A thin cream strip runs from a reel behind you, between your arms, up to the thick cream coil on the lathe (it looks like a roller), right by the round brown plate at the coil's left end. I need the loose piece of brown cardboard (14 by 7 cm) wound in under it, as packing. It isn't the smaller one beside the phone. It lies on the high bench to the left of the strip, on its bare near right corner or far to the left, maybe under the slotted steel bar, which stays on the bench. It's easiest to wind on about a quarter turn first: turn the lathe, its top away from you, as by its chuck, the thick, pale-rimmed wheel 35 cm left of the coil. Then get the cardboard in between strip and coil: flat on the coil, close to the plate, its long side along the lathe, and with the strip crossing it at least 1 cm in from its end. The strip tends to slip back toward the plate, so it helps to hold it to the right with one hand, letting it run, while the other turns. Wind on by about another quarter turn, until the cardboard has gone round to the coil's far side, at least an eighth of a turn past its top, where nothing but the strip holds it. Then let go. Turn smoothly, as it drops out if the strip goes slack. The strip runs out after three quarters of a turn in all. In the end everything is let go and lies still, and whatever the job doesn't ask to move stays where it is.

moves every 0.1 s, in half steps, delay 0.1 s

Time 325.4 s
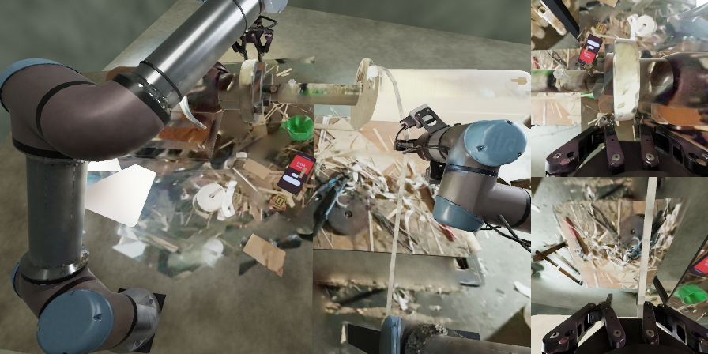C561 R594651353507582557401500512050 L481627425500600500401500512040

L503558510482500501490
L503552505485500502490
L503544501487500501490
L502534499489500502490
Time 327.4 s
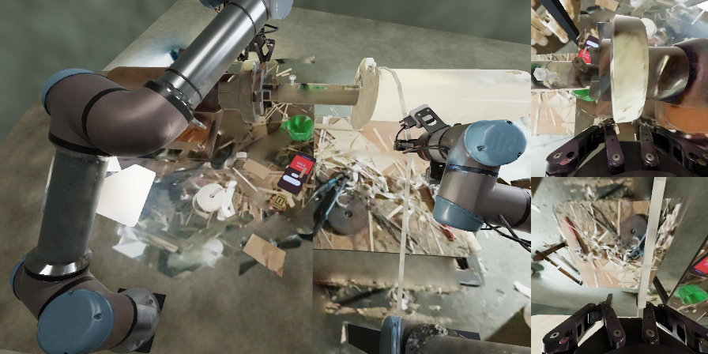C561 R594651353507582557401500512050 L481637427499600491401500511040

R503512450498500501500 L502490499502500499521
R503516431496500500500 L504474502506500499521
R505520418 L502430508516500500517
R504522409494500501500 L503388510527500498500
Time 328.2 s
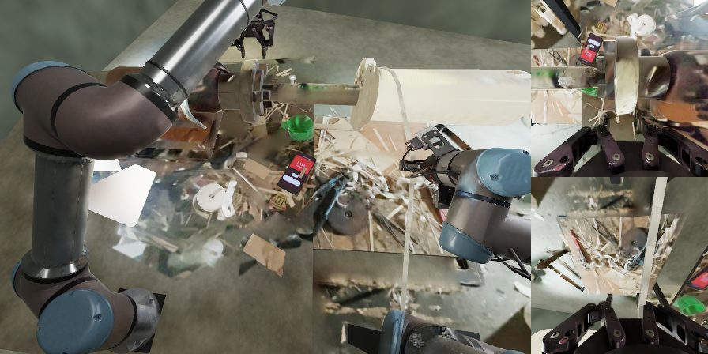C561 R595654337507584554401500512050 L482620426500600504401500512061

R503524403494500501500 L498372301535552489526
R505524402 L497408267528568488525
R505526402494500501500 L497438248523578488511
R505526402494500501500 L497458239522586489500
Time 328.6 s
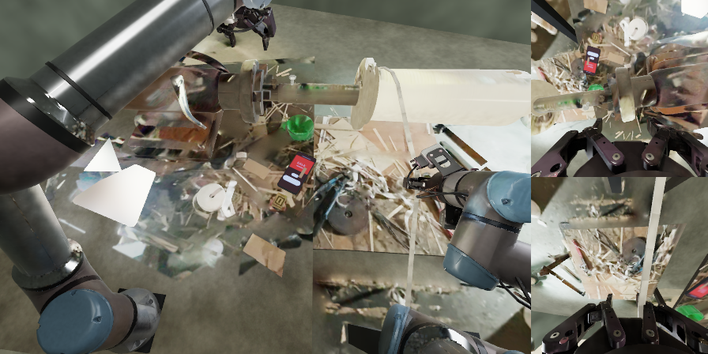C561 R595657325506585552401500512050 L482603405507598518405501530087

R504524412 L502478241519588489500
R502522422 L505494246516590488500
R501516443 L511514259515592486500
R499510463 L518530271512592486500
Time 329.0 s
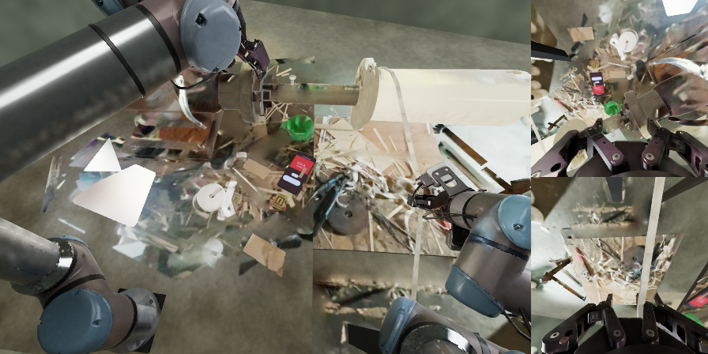C561 R596660315506586550401500512050 L482600374519596521422502562087

R499506479 L524552290510594482500
R498504489 L531568305509594480500
R500502496 L536582321507594480500
L539590330507592480500
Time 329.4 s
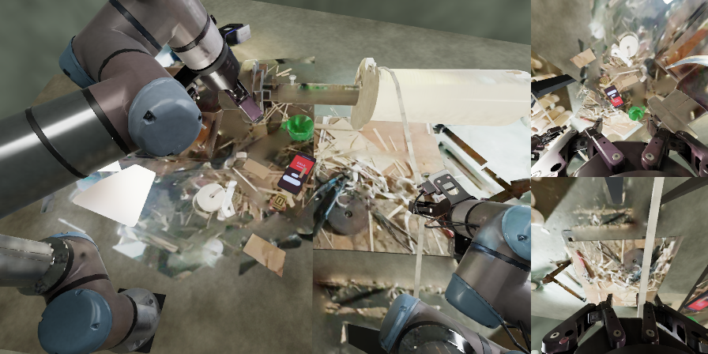C561 R596660311506586550401500512050 L485605348533593515452503587087

L542596336507592480500
L542600340507592480500
L540608337504592479500
L539616335504594479500
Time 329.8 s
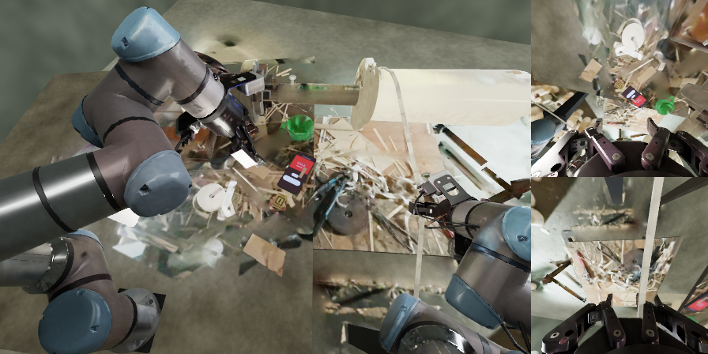C561 R596661311506586550401500512050 L490617328544590503488503599087

L531640328502590480500
L522660325500586481500
L509680327499578482500
L498692332498570485500
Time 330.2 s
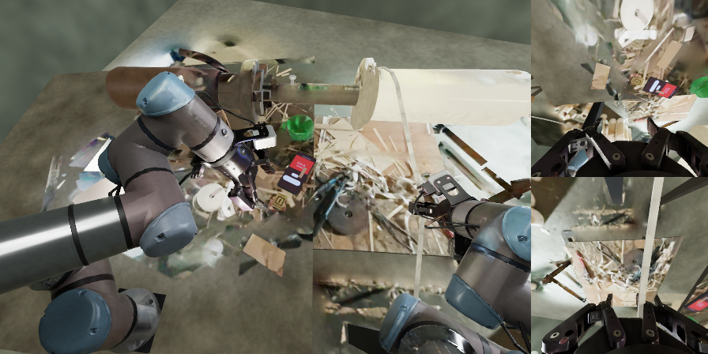C561 R596661311506586550401500512050 L495636306549586484530501595087

L490682350497558488500
L486668366497550490500
L487634396496538493500
L489604418497530495500
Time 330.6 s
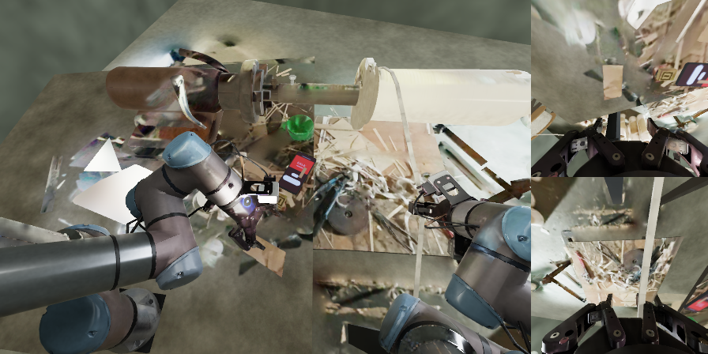C561 R596661311506586550401500512050 L494656290548583472550500587087

L492568447498518497500
L495540468499512498500
L497520483499506498500
L499510491
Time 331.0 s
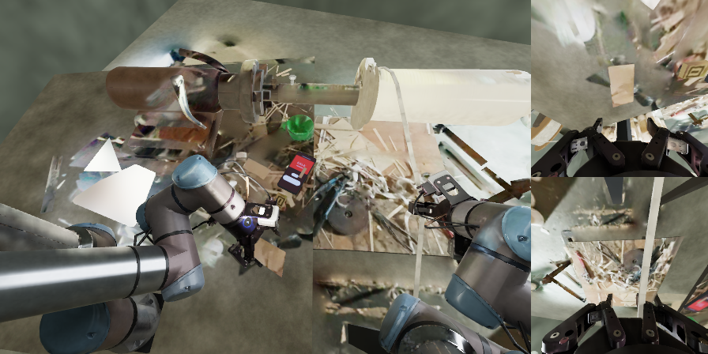C561 R596661311506586550401500512050 L493666283546582467558500581087

L501504495
L501502497
hold
hold
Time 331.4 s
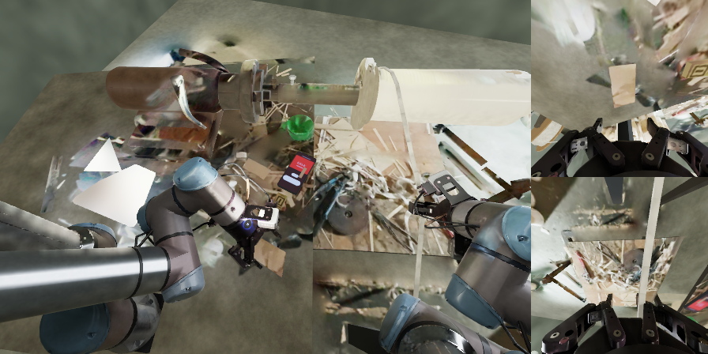C561 R596661311506586550401500512050 L493667282546582466559500581087

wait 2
L505516497500498500495
L509532495500496500495
L514564489500490500495
L521594485500486500490
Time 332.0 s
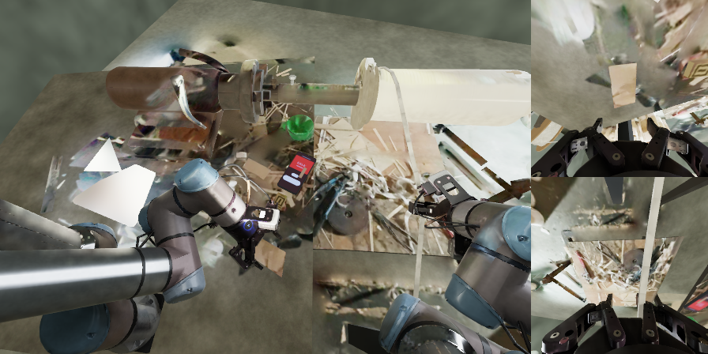C561 R596661311506586550401500512050 L493668281547582466558500581084

L518598487500486500500
L513592490500490500500
L509574495500494500500
L503560498501496502504
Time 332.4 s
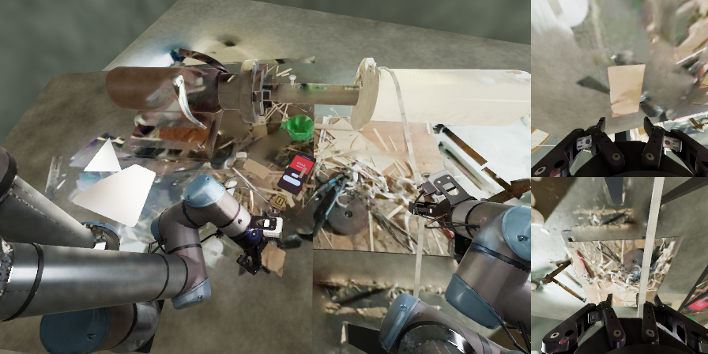C561 R596661311506586550401500512050 L496679280548582469554500584077

L502540499501498502505
L500526500501498502505
L500514500500498500505
L498508501
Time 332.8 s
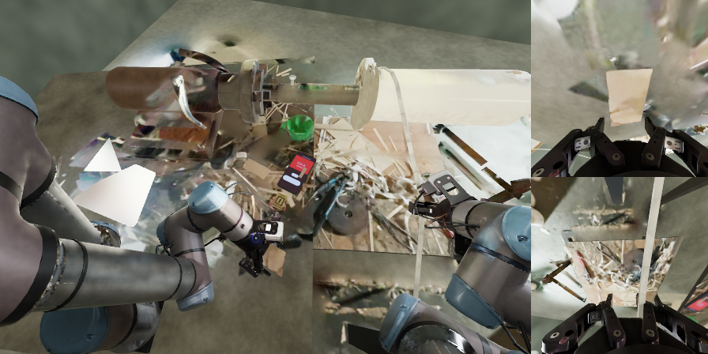C561 R596661311506586550401500512050 L496685280548582469554500584081

L498504501
hold
hold
hold
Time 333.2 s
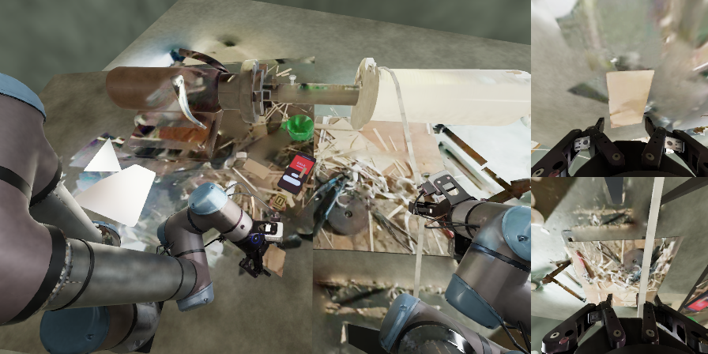C561 R596661311506586550401500512050 L496685279549582469553500585081

hold
L501502502
L501504502
L501504502
hold
L502502499500502500468
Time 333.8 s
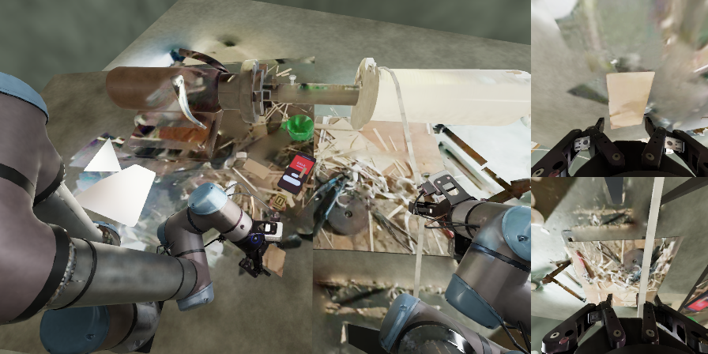C561 R596661311506586550401500512050 L496686280549582469553500585081

L502500499500502500468
L502500499500502500468
hold
L500500500500500500482
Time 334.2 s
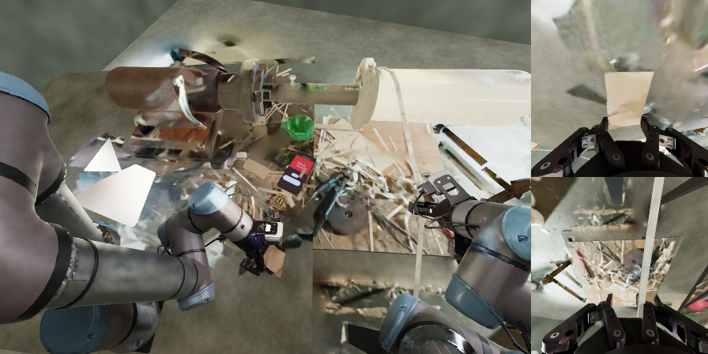C561 R596661311506586550401500512050 L496686280549582469553500585066

L498496501500500500485
L498496501502500499485
L498496501502500499485
L498496501
hold
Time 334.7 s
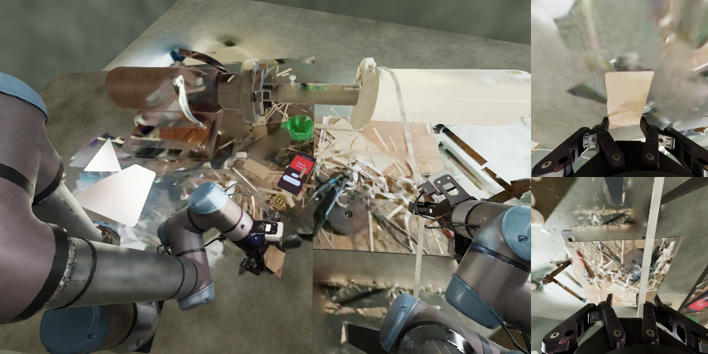C561 R596661311506586550401500512050 L496686280549582469554500584065

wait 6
L502484499
L502470499
L500432500
L502400503
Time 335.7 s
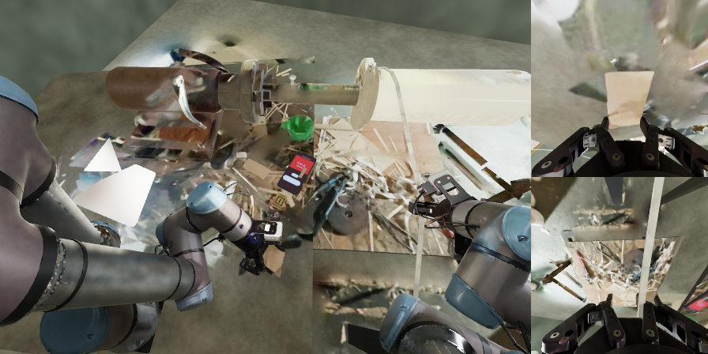C561 R596661311506586550401500512050 L496684280549582470554499584065

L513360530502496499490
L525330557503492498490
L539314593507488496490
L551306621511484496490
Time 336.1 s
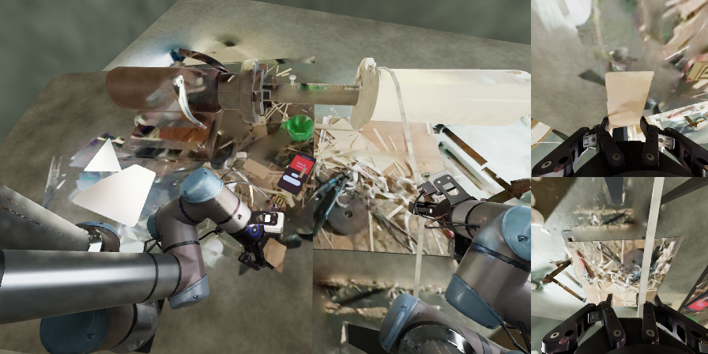C561 R596661311506586550401500512050 L497669282549582471552499585063

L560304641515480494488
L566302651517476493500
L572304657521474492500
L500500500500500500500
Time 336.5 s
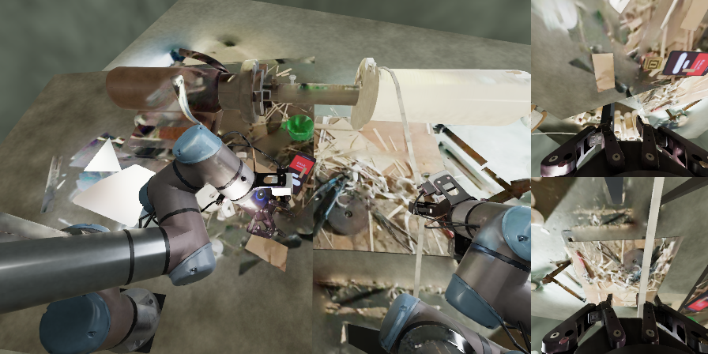C561 R596661311506586550401500512050 L505646298553582479546493589050

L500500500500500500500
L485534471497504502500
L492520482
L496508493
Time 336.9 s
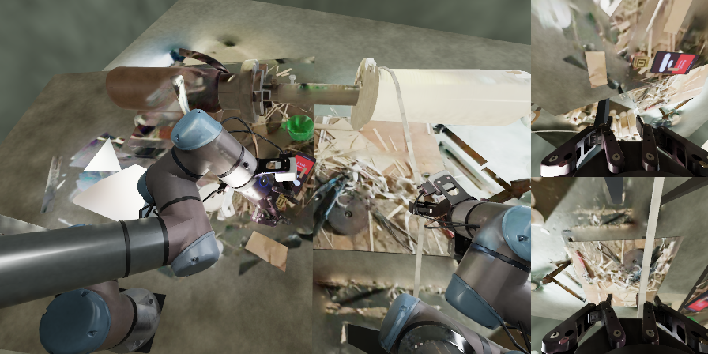C561 R596661311506586550401500512050 L506642301554582481544491589049

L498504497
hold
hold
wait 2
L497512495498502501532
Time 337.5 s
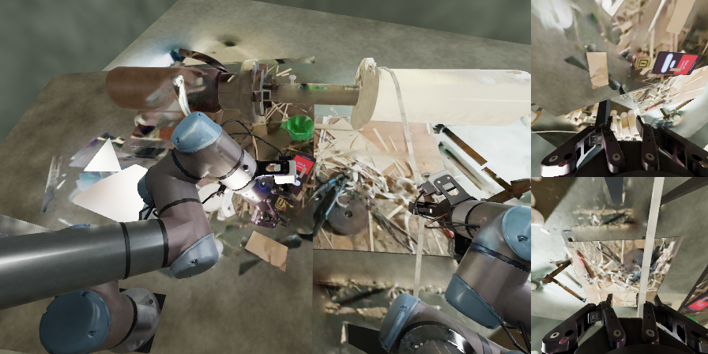C561 R596661311506586550401500512050 L506643300554582481544491589049

L495522487497502499532
L485550471496504500532
L480578458494504501532
L469612439491506505518
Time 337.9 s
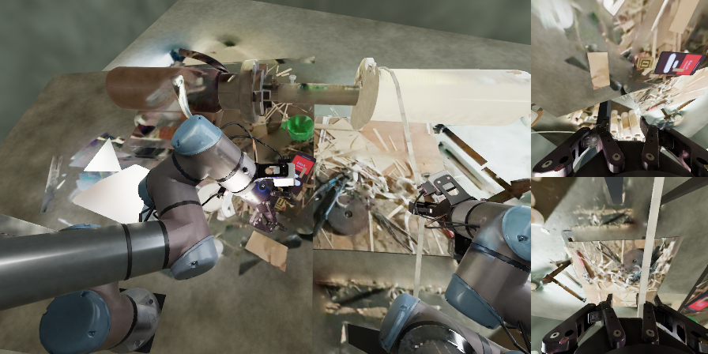C561 R596661311506586550401500512050 L505646299554582480545492589071

L461640423490508506500
L457658416488508507500
L455668413488508507500
L464658431490506503500
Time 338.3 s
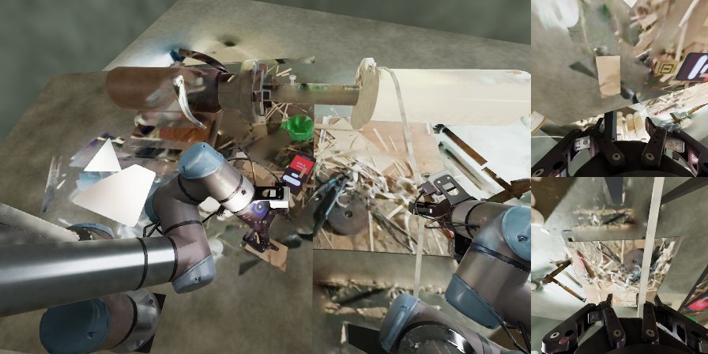C561 R596661311506586550401500512050 L501661291552582475548497588081

L472648449493504504500
L482618469
L488592484
L492568491
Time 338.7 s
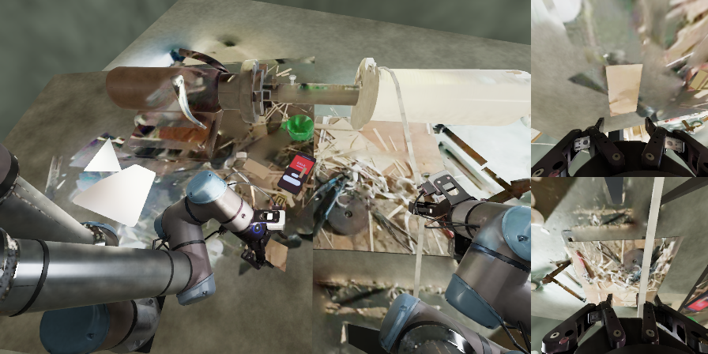C561 R596661311506586550401500512050 L498679284550582472549500587081

L495552496
L498534497
L499522498
L500512500
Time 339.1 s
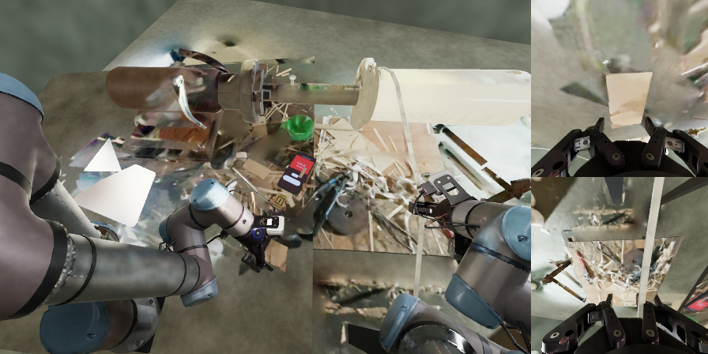C561 R596661311506586550401500512050 L497685283549582471549501587081

L500508500
L500504500
hold
hold
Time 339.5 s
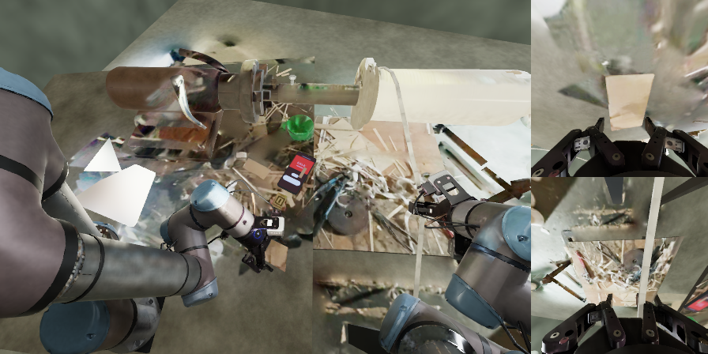C561 R596661311506586550401500512050 L497686283549582471549501587081

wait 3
L501498502
L503496505
L502498503
L502498503
L501498502499500498468
L501498502499500498468
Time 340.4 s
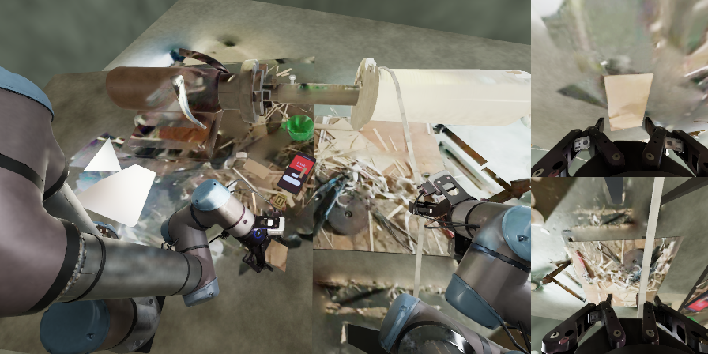C561 R596661311506586550401500512050 L497687283549582471550501587081

L501498502500500500468
hold
L497502499501500502482
L496498500501500502485
